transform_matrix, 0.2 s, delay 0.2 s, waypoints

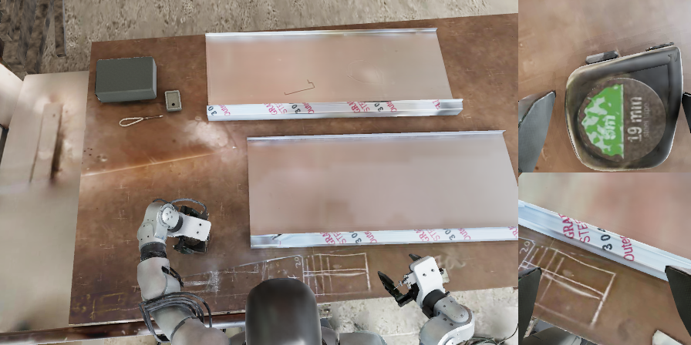R 171 -273 198, 72 36 -59, 40 -91 -6, 82. L 297 206 36, -12 -38 -92, -95 32 0, 82. Camera 36 50 1126, 38 -2 -93, -4 -100 0
right matrix: 0.564 0.401 0.722 0.171 0.196 -0.914 0.355 -0.273 0.802 -0.059 -0.594 0.198; gripper: 0.082
left matrix: -0.291 -0.949 -0.125 0.297 -0.868 0.316 -0.383 0.206 0.402 -0.003 -0.915 0.036; gripper: 0.082

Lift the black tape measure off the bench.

left matrix: -0.288 -0.948 -0.134 0.293 -0.873 0.317 -0.369 0.206 0.393 0.011 -0.920 0.022
